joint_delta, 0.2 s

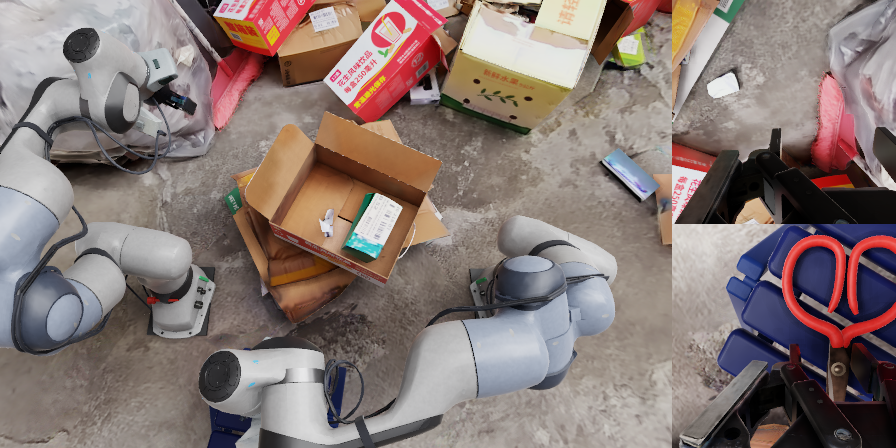R joints -27 -43 120 -75 43 88 76, -312 121 279, -11 -17 -98, -34 93 -13, 45. L joints -11 -50 5 -155 -1 127 17, 380 421 364, 35 -13 -93, 39 92 2, 72. Camera -302 19 1228, 38 0 -92, 1 -100 0

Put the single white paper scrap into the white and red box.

R454509491629499424539501 L403674512558472552607501
